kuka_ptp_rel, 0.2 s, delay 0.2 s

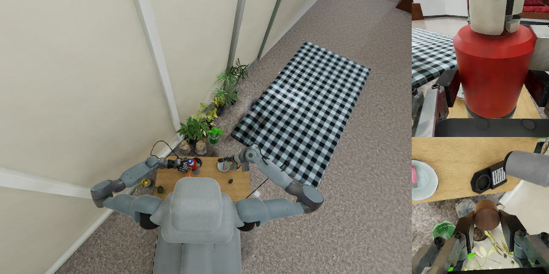R joints -9 15 -44 115 -54 46 -19, 369 -149 350, 13 59 -80, -21 80 56, 33. L joints 34 -26 39 -96 -53 -28 50, 323 52 367, 1 -99 -11, -100 -2 2, 68. Camera -4 -20 1557, 42 -1 -91, 2 -100 2

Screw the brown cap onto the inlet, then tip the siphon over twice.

R: PTP_REL {A1 -1.97, A2 -0.30, A3 -0.46, A4 0.44, A5 -15.75, A6 -9.38, A7 14.05}
R: GRIP(0.0)
L: GRIP(26.7)
